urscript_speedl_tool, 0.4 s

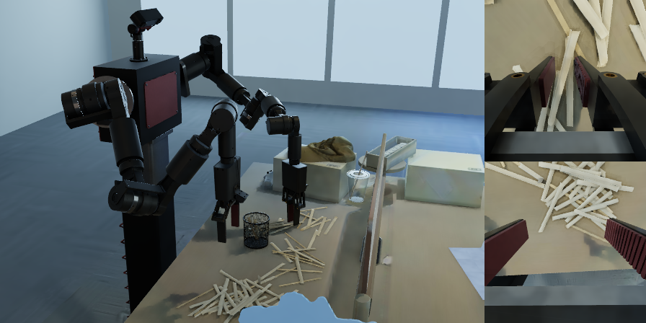R -37 704 1337, 1 100 2, -36 2 -93, 86. L 184 861 1751, 2 100 1, 56 0 -83, 24. Camera 885, 0 34 94, 100 0 0

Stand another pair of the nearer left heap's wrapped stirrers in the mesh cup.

speedl(in_tool([0.000, 0.000, 0.000, 0.00, 0.00, 0.00]), a=5) # right
rq_move(0) # right
speedl(in_tool([-0.001, 0.000, 0.006, 0.00, 0.00, 0.00]), a=5) # left
rq_move(178) # left
